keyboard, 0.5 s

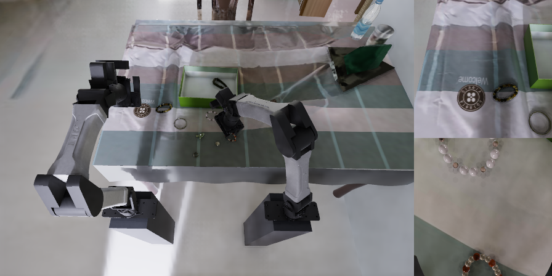R 105 872 501, -12 97 20, 86 0 50, 38. L -285 652 522, 3 66 75, 100 -1 -3, 74. Camera 886, 0 87 49, 100 0 0

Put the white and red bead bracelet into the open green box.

R> a24 r72 w72 i8 e9 j7 x38
